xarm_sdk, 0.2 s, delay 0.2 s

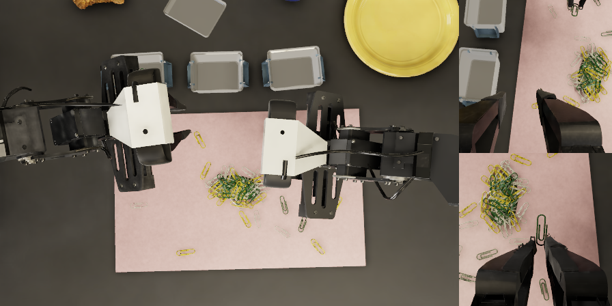R 49 -60 116, 6 52 -85, 100 -8 2, 7. L 90 68 170, 15 -65 -75, -99 -13 -9, 24. Camera 3 -3 862, 7 2 -100, 0 -100 -2
right.set_servo_cartesian([48.8, -59.9, 115.9, 178.7, -31.4, 86.1])
right.set_gripper_position(100)
left.set_servo_cartesian([89.8, 68.4, 169.9, -173.4, -41.3, -87.1])
left.set_gripper_position(328)

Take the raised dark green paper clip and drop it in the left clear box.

right.set_servo_cartesian([62.6, -45.8, 145.0, 171.4, -41.2, 94.8])
right.set_gripper_position(36)
left.set_servo_cartesian([62.4, 21.3, 185.2, -169.7, -45.2, -96.3])
left.set_gripper_position(350)
